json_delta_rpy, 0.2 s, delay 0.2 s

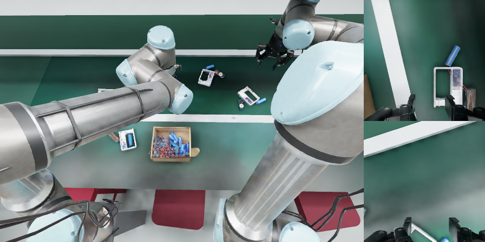R 663 -355 117, 0 0 -100, -29 -96 0, 60. L 509 65 84, 0 0 -100, 98 -20 0, 48. Camera 79 -25 766, 42 4 -91, 5 -100 -2

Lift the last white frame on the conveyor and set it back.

{"left": {"position": {"x": -0.8, "y": -0.2, "z": 1.1}, "grip": 0.69}}
